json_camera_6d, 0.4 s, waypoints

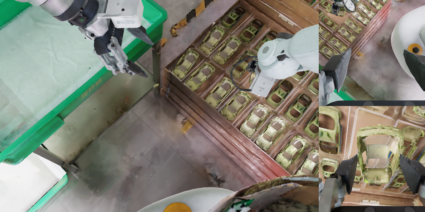R 343 -106 992, 18 3 98, -88 -43 17, 55. L -23 -91 550, 57 35 74, -11 93 -36, 70. Camera 1213, 0 -35 -94
{"right": {"position": [0.343, -0.106, 0.992], "rotation": [-0.432, 0.900, 0.054, -0.884, -0.434, 0.171], "gripper": 0.055}, "left": {"position": [-0.023, -0.091, 0.550], "rotation": [0.811, -0.126, -0.571, -0.106, 0.928, -0.356], "gripper": 0.070}}

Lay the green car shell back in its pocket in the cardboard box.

{"right": {"position": [0.357, -0.105, 1.023], "rotation": [-0.562, 0.822, 0.087, -0.795, -0.567, 0.215], "gripper": 0.014}, "left": {"position": [-0.024, -0.091, 0.551], "rotation": [0.814, -0.125, -0.567, -0.106, 0.929, -0.356], "gripper": 0.070}}
